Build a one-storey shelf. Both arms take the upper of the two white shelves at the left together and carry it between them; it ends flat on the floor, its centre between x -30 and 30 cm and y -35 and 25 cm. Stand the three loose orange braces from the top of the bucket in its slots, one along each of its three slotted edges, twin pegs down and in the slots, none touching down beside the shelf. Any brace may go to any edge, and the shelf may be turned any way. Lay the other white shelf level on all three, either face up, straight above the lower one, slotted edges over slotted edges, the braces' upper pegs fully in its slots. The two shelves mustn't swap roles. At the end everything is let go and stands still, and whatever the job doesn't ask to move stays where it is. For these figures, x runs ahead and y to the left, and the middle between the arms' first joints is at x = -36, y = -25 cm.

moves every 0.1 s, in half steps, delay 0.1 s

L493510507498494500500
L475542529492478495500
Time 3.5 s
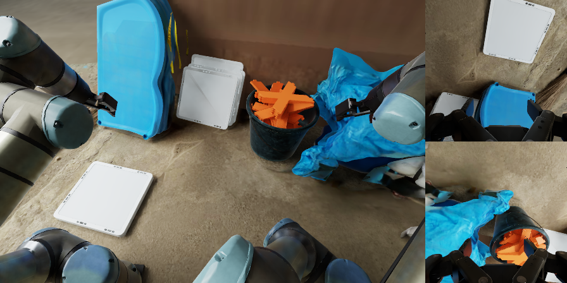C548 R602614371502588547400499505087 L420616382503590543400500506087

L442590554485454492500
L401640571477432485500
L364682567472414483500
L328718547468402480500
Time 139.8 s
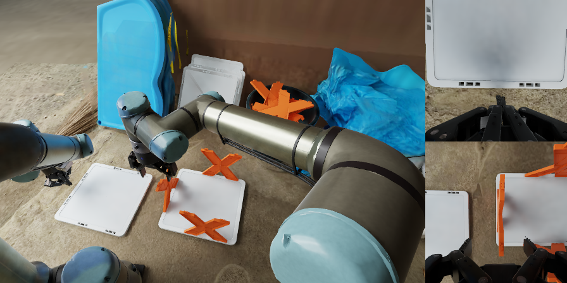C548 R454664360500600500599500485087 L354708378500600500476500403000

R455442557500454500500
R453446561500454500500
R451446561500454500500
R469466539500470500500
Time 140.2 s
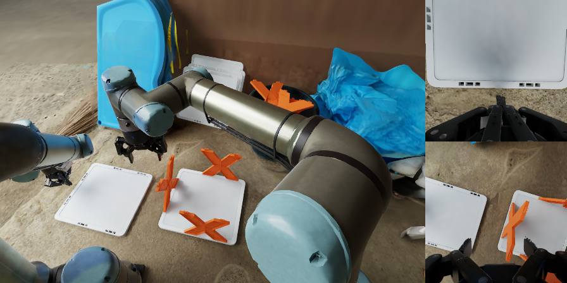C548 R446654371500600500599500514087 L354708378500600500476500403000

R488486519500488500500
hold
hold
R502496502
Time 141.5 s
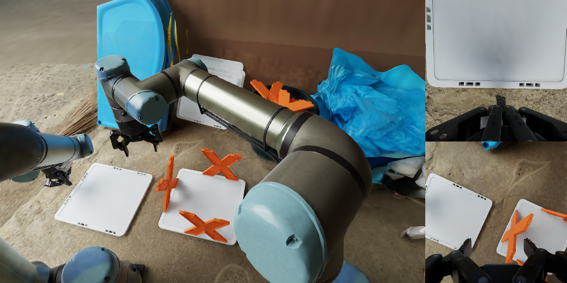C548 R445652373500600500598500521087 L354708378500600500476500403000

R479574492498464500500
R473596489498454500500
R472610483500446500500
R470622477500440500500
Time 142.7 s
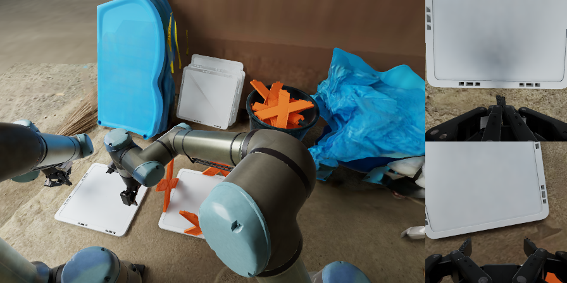C548 R435706361500600500534500594087 L354708378500600500476500403000

R500542480500478500500
R499522488500490498500
R501510494
R500506496
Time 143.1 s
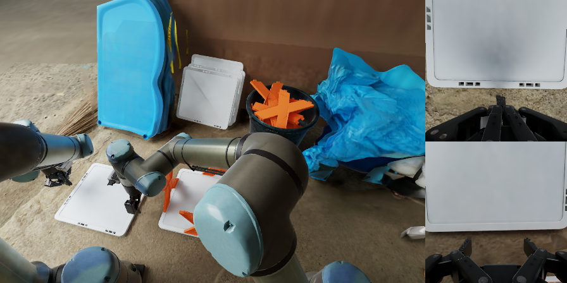C548 R435711359500600500525500597087 L354708378500600500476500403000

R500506496
R500506496
R500502498
hold
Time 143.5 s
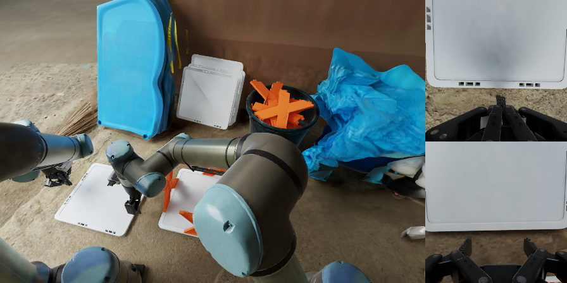C548 R435712358500600500525500597087 L354708378500600500476500403000

hold
R498506500 L502504500
R496512500 L504510498
R496514502 L504514498
R496512502 L504516498
R496510502 L504516500
R498510502 L504514498
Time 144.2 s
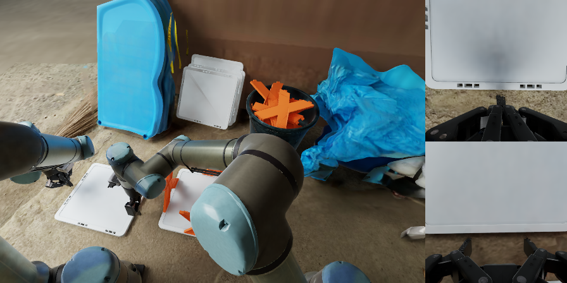C548 R435714358500600500525500597087 L355711378500600500476500403000

R498508502 L502510500
R498506502 L502508500
R500508502 L502510500
R498506502 L502510500
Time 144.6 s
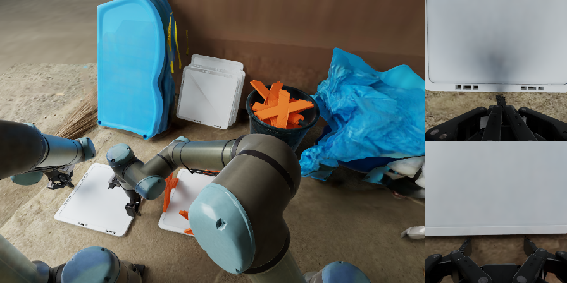C548 R435716358500600500525500597087 L355712378500600500476500403000

R498506502 L502510498
R500506500 L502508500
R498504502 L502506500
R498504502 L504506500
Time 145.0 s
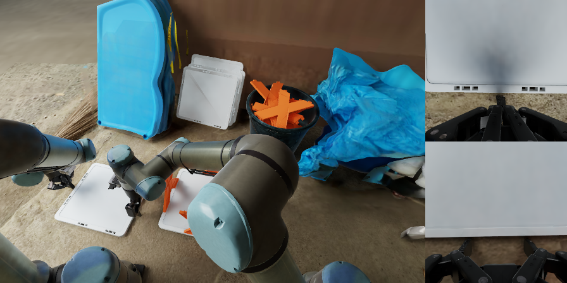C548 R434717359500600500525500597087 L355713378500600500476500403000

R498504502 L504506498
R498504502 L504508498
R496504502 L502508498
R496502502 L504506500
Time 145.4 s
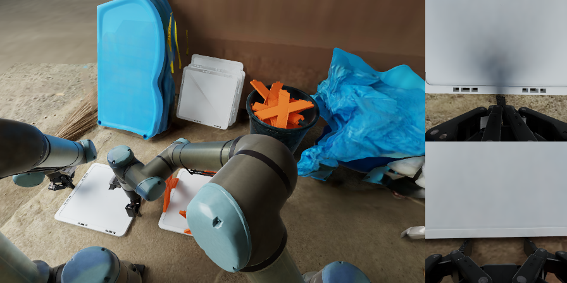C548 R434718359500600500525500597087 L356714378500600500476500403000

R494500501 L506504499
R494498503 L506502499
R494498503 L506502499
R494498501 L506500501
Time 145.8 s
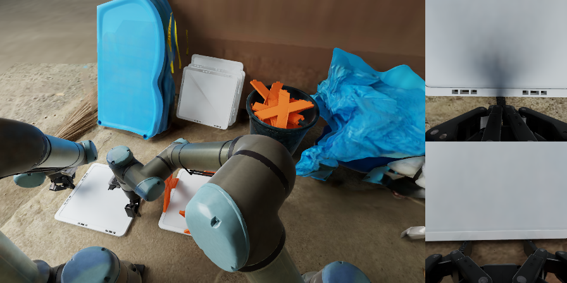C548 R433718359500600500525500597087 L356715378500600500476500403000

R494500501 L508500499
R494500501 L506500499
R496498502 L506500501
R496496502 L506502501
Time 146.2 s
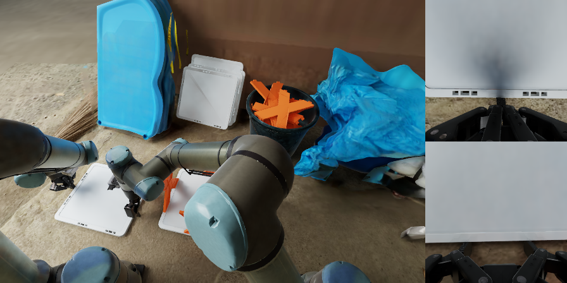C548 R433718359501600500525500597087 L357714378499600500476500403000

R496496502 L506502501
R496496502 L506502499
R496496502 L506502499
R496496502 L506502499
R496496502 L506502499
R496496502 L506502499
R496492502 L506496499
R496486502 L506492499
R496468502 L506474499
R496452504 L506462501
R502412504 L512422501
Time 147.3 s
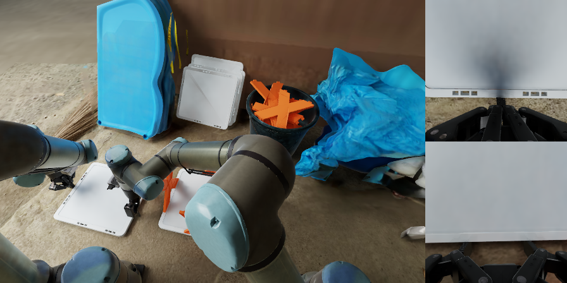C548 R433715359501600499525500597087 L357711377500600500476500403000

R510386503 L518396500
R518364504 L528374499
R524366503 L532376498
R530368503 L540376498
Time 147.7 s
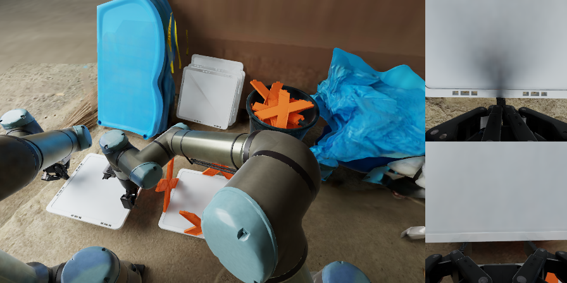C548 R437695358501600499525500597087 L360691377499600500476500403000

R534368502 L543378497
R540372500 L551382496
R544372501 L555384496
R560382501 L571392496
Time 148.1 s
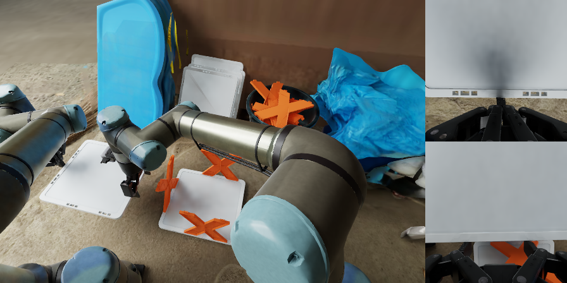C548 R444673358501600499525500597087 L368669376499600500476500403000

R571390498 L581400493
R589406496 L600416491
R597416495 L606424490
R605424496 L614432489
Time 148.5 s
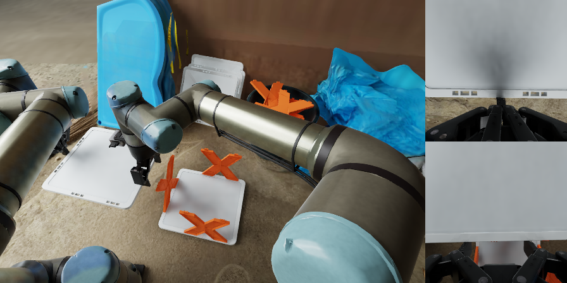C548 R460657357501600499525500597087 L383653375499600500476500403000

R603426493 L614432489
R565452497 L575458492
R526476501 L537482496
R496496504 L506500499
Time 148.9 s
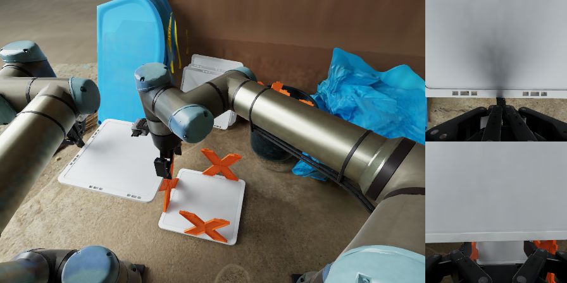C548 R473648355501600500525500597087 L397644374499600500476500403000

R496496504 L506500499
R496496504 L506500499
R496496504 L506502499
R496496504 L506502499
R496496504 L506502499
R508500503 L518504498
R518502502 L528508497
R528504501 L539510496
R528502501 L539510496
R530504501 L541510497
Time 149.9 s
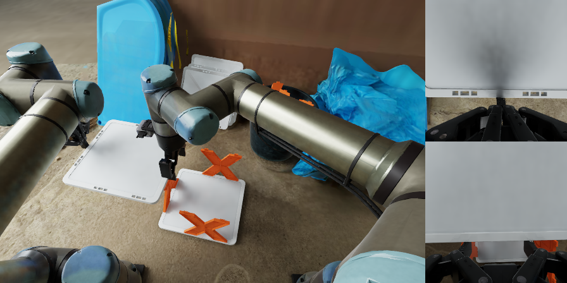C548 R478649355501600499525500597087 L401645374499600500476500403000

R528502501 L539510496
R528502501 L539510496
R520500500 L530508497
R520502502 L530508497
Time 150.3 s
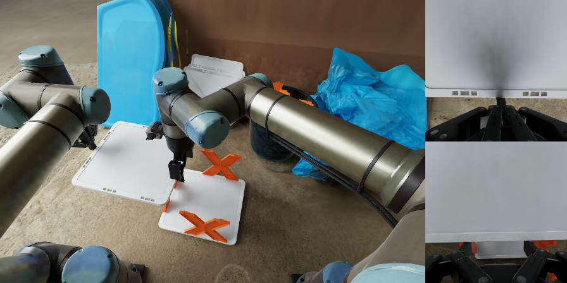C548 R483651355501600499525500597087 L407647373499600500476500403000

R522502502 L533508496
R528504501 L539510496
R528504501 L539510496
R528504501 L539510496
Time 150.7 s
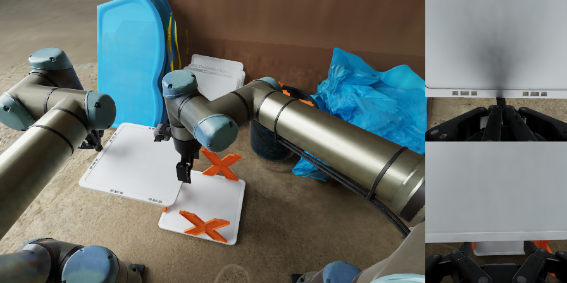C548 R488652354501600499525500597087 L412648373499600500476500403000

R528504501 L539510494
R528504501 L539510494
R520502502 L530508497
R520502502 L530508497
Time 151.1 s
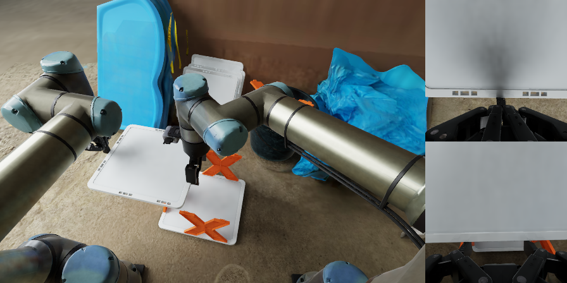C548 R494654354501600499525501597087 L417650372499600500476500403000

R522502502 L532508498
R528504501 L539510494
R528504501 L539510496
R528504501 L539512496
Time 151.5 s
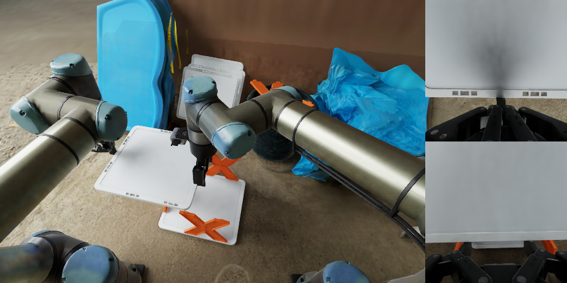C548 R499655353501600499525501597087 L422651372499600500476500403000

R528504501 L539512496
R528504501 L539510494
R520502502 L531506495
R520504502 L530508497
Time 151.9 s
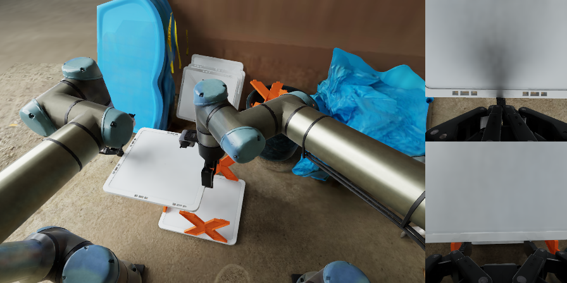C548 R504657353501600499525501597087 L428653371499600500476500403000

R522504502 L532510498
R528506501 L539512496
R528506501502498502500 L539512494
R528506501 L537512494
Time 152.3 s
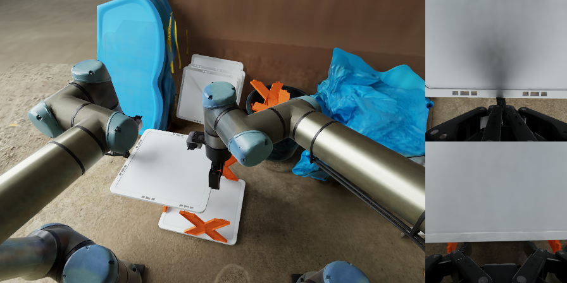C548 R509658352501600499524501597087 L433655371499600500476500403000

R528506501 L539512496
R528506499 L539510496
R520504500 L530508497
R520506500 L530508497
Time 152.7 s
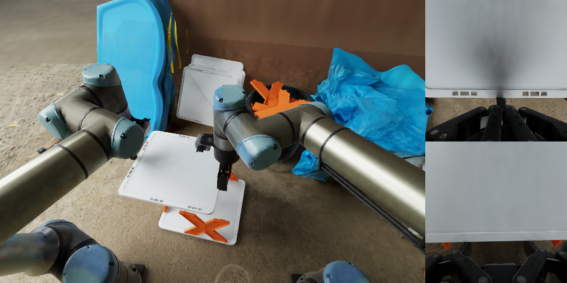C548 R515660352501600499524500597087 L438657370499600500476500403000

R520506500 L532510498
R528510499 L539514496
R526508499 L537514496
R526508499 L537512496
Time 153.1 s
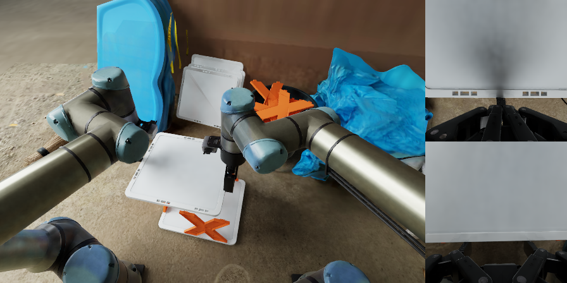C548 R520662352501600499524500597087 L443658370499600500476500403000

R526508499 L537512496
R526508499 L536512498
R520508500 L530510497
R516508500 L527512497
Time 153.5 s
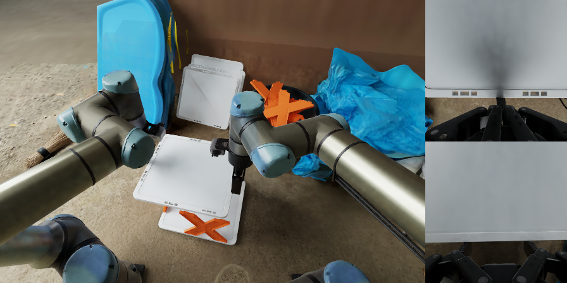C548 R525664351501600500524500597087 L448661369499600500476500403000

R514510500 L525512497
R514510502 L524514499
R512508501 L522512498
R510508501 L520510498
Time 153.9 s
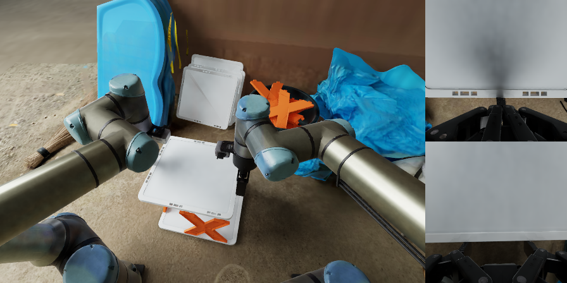C548 R528666351501600499524500597087 L451663369499600500476500403000

R508506501 L518510498
R508506501 L516508498
R506504501 L516508498
R506504501 L516506498
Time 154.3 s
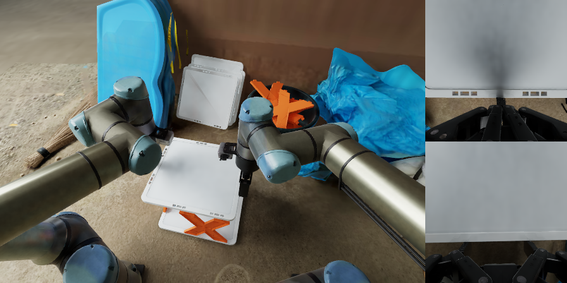C548 R530668351501600500524500597087 L453664369499600500476500403000

R504504500 L514508498
R504502502 L514506500
R504502502 L514506500
R504502502 L512504499
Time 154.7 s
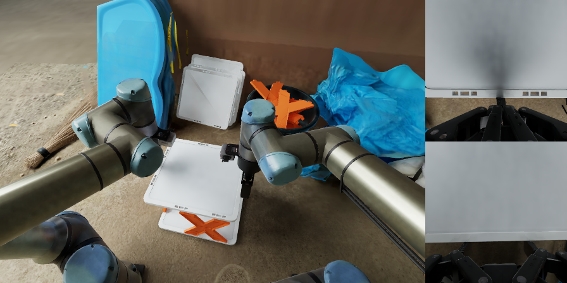C548 R531669351501600499524500597087 L454665369499600500476500403000

L512504499
R500500500 L510504499
R502500500 L512504499
R502502500 L512504497
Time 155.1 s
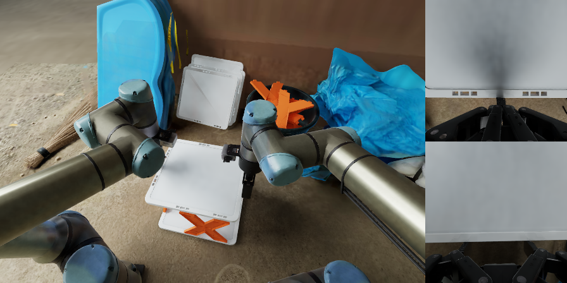C548 R532669350501600500524500597087 L455666369499600500476500403000

R502502502 L512504497
R500502502 L510504499
R500500502 L510502499
R502500502 L510502499
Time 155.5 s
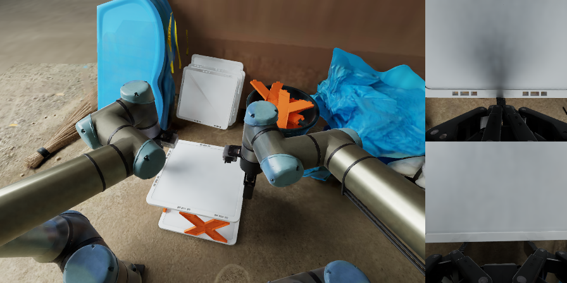C548 R533670350501600499524500597087 L456667369499600500476500403000

R502500500 L512502497
R502502502 L512504499
R500502500 L510504499
L508502499
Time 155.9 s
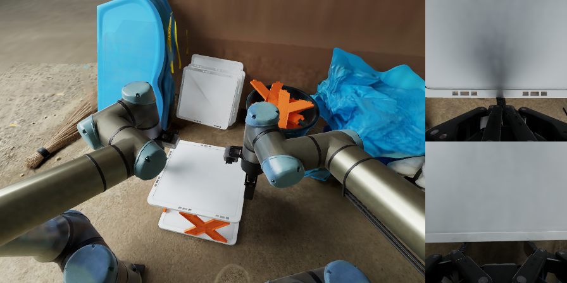C548 R533671350501600500524500597087 L456667369499600500476500403000

L508500499
R498498502 L506500499
R498496502 L508500499
R498496502 L508500499
R496498502 L506500499
R496498502 L506498499
R496498502 L506498499
R496500502 L506500499
R496502502 L506500499
R496502502 L506500499502500500500
R496502502 L506502499
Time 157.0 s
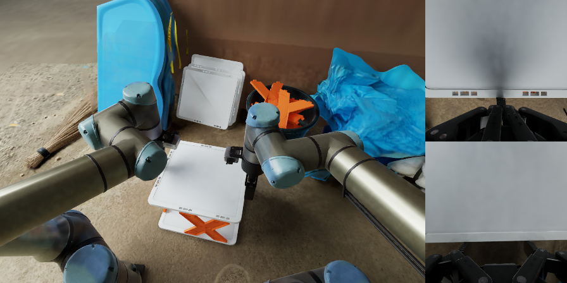C548 R534671350501600500524500597087 L457668369499600500476500403000

R496502502 L506504499
R496504502 L506504501
R496504502 L506504501
R496504502 L506506501
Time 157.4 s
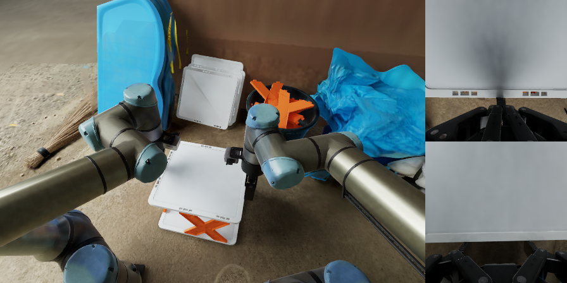C548 R534672350501600500524500597087 L457668369498600501476501403000

R496504502 L506506499
R496504502 L506506499
R496504502 L506504499
R496504502 L506506499
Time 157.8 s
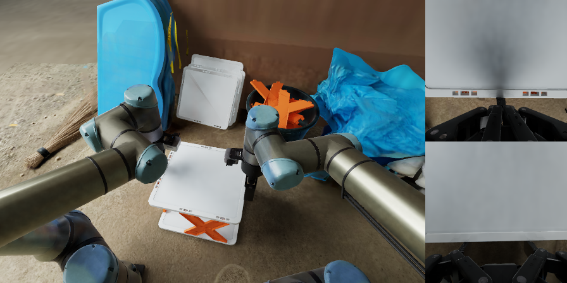C548 R534673350501600500524500597087 L457669369499600501476501403000

R496502502 L506504499
R496502502 L506504499
R496502502 L506504499
R496504500 L506504499
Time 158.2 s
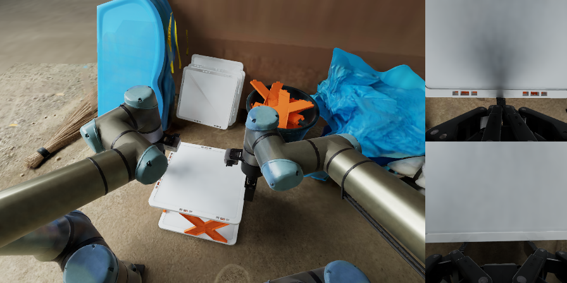C548 R534674350501600500524500597087 L457670369499600501476501403000

R496504500 L506506499
R496504502 L506504499
R496502502 L506504501
R496500502 L506502501
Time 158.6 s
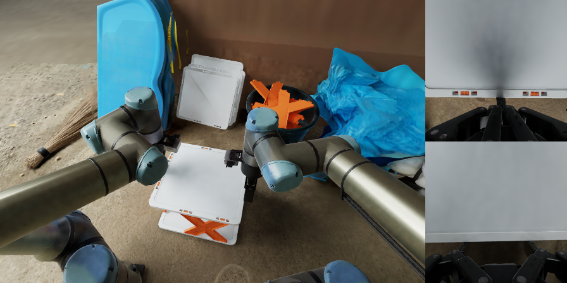C548 R534675350501600500524500597087 L457671369499600501476501403000

R496498502 L506502499
R496498502 L506500499
R496498502 L506500499
R496498502 L506500499
R496498502 L506500499
R496498502 L506500499
R496498502 L506500499
R500498500 L502500500
R504498498 L498500500
R508494497 L492496501
R512490497 L488492503
